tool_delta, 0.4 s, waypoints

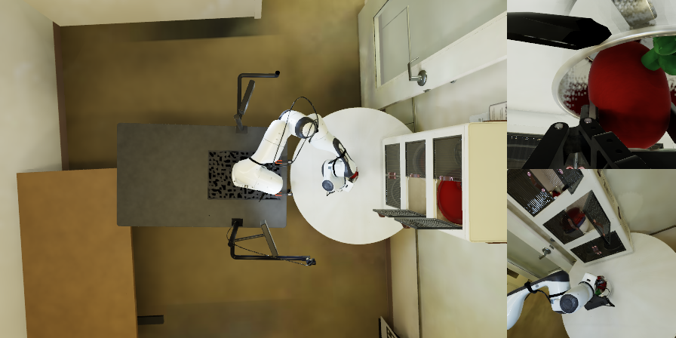R 607 1934 -70, 62 77 16, -25 0 97, 61. Camera 2016, -1 100 -2, 100 1 0

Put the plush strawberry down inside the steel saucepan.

R501501500500500500460
